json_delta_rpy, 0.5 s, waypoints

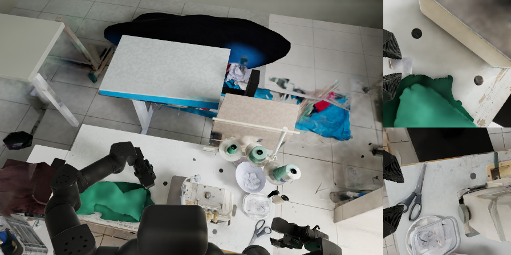R 138 -401 214, 11 29 -95, 94 -35 0, 36. L 380 186 94, -17 -9 -98, -49 87 0, 22. Camera 31 -49 1401, 46 2 -89, 4 -100 0

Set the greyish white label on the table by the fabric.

{"right": {"position": {"x": -0.1, "y": 0.0, "z": -0.1}}, "left": {"position": {"x": -1.8, "y": -23.1, "z": -0.7}, "rotation": {"roll": -0.3, "pitch": -0.3, "yaw": 6.9}, "grip": 0.18}}
